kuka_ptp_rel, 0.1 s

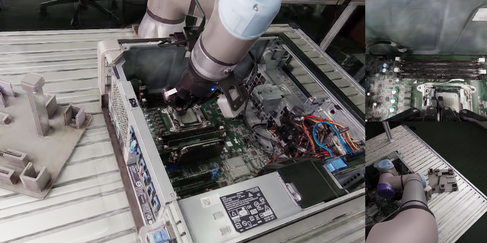R joints 61 -91 133 -119 -98 -29, 332 -73 53, -26 0 -97, -1 100 0, 0. Camera 696 -316 491, -55 39 -74, 36 91 21

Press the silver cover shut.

GRIP(0.0)
